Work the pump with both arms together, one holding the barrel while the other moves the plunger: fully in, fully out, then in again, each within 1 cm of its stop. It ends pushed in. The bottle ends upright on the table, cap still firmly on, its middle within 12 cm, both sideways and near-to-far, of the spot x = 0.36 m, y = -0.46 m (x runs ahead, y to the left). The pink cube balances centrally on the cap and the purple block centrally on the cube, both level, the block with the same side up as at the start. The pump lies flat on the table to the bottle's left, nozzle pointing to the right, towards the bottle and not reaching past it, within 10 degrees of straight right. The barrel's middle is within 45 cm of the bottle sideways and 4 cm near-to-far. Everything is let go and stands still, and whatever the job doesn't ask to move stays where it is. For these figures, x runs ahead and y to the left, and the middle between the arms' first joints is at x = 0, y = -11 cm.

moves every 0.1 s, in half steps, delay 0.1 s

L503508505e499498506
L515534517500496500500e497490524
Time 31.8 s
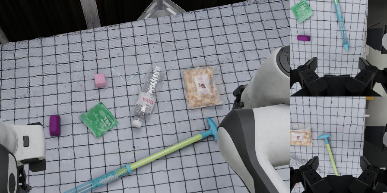C567 R553702315499600502517502401085e575619198 L428706292499600499519499402085e451617179

L531570530500492502500e494478550
L547604540500488502500e494472574
L556620535502486502500e494472586
L561628524502486500500e496476593
L566632507502484498500e498482597
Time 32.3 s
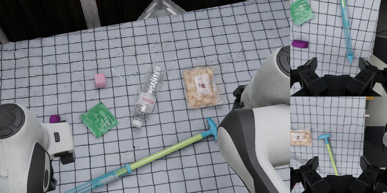C567 R553702315499600502517502401085e575619198 L440732299498600498529499404085e450613195

L565626492502484498500e500488598
L561612481502486498500e499494589
L551590477502486498500e501500578
L537566479502490498500e501502559
L521538486e501502535
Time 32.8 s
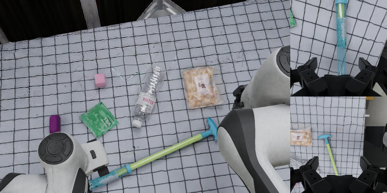C567 R553702315499600502517502401085e575619198 L453757294499600499540499408085e449610214

L509512496e502500513
hold
hold
hold
hold
L500506500500498500461
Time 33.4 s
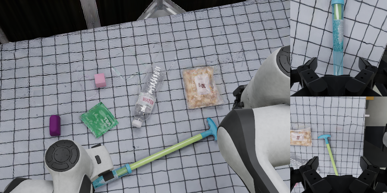C567 R553702315499600502517502401085e575619198 L454760293500600500541500409085e449611219

L500512500500498500461
L500542500500500500465
L500566502500500500474
L499560504500500500483
L499532506500500500492
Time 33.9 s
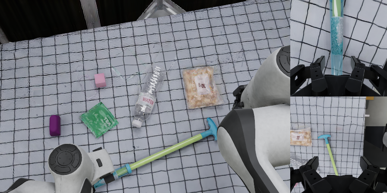C567 R553702315499600502517502401085e575619198 L454771293500600499542499409046e448613230

L499510504
R498520502500500500461 L500518500
R493538503500500500461 L500526500
R489562506500500500465 L502520502502500498460
R486570508500500500474 L502506502502500498460
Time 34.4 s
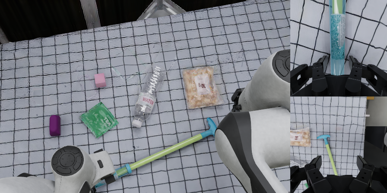C567 R553707315499600501517502402068e574618200 L454775293500600499542499409044e445615238

R488564508500500500483 L500500500500500500460
R489560506500500500492 L500492498500500500467
R489558506 L500486500500500500472
R487562506 L499458506500506500472
R488562508 L498438512500512500472
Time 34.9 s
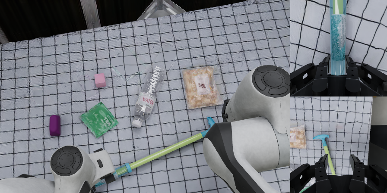C567 R550724316500600501518501402046e573615208 L454773294500600500541500409028e446614236

R491536506 L498450510500508500490
R493528505 L500464512500512500490
R493524503 L499474516498516500490
R493532503498500500500 L498462522498514500490
R493526503 L499466514500512500490
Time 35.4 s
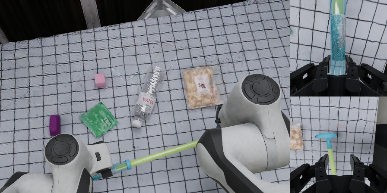C567 R549733317500600501518501402046e571612216 L454761298500600499530500405028e449611223

R495516503 L500478508500510500490
R496508501 L499490504
R496512501 L499490506500504500490
R495514503 L498488508500506500490
R495518503 L499486506500506500490
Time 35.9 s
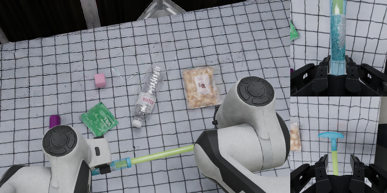C567 R548737317500600500518500402046e570611220 L454756300500600499523500403028e450611219

R496516501 L498486508500506500490
R496514501 L501488506
R496514501 L499488506500504500490
R496510501 L499492504
R496504501
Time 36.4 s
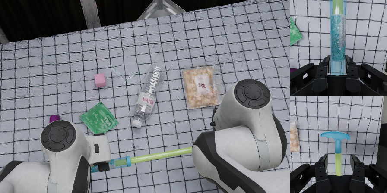C567 R547741318500600500518500402046e569611224 L453753302499600500519500402028e450611217

hold
hold
hold
hold
R498508500
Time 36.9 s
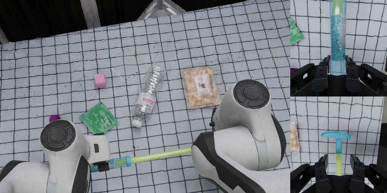C567 R547741318500600500518500402046e569611227 L453753302499600500519500402028e450611216

R500514500
R500544502
R498566502
R498566502
R498536502
R500512502
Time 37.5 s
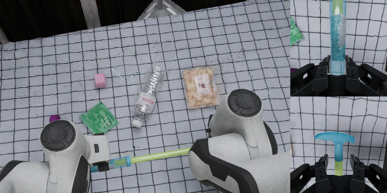C567 R547754318500600500518500402046e566610237 L453753302499600500519500402028e450611216

R500504500500500498460
R500506500500500498460
R502502502500500500460
R504500503500500500466
R482500497500500500476
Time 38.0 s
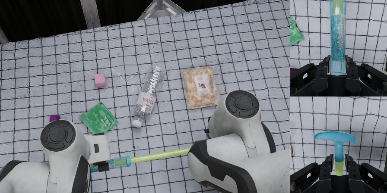C567 R547754318500600500517500402021e566610238 L453753302499600500519500402028e450611216

R463500493500500500484
R441500489500500500484
R437500490500500500484
R437500490
R437500490
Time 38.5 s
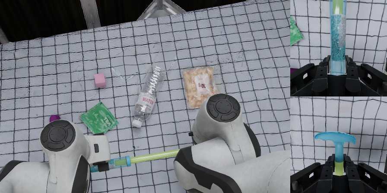C567 R533754315500600501518501402016e563611239 L453753302499600500519500402028e450611216

R435498490
R431498489
R437498490
R439498490
R435498490
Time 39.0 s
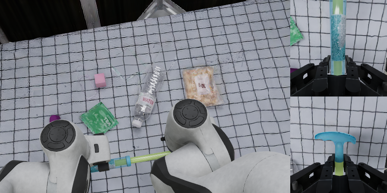C567 R518754313500600501518501402016e560611241 L453753302499600500519500402028e450611216

R437498490
R443498491
R449498492
R456498494
R466498496
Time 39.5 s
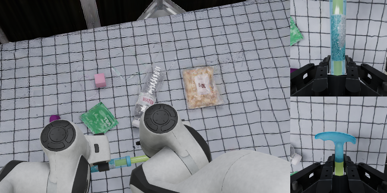C567 R503753310500600501518501402016e557612243 L453753302499600500519500402028e450611216

R506500503
R531500508
R557500513
R567502513
R565502512
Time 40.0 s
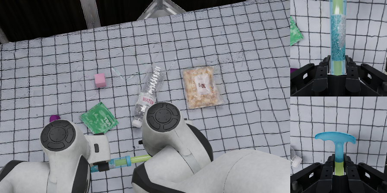C567 R508753311501600500518500402016e558611243 L453753302499600500519500402028e450611216

R563502512
R567502513
R573502514
R565502512
R563500512
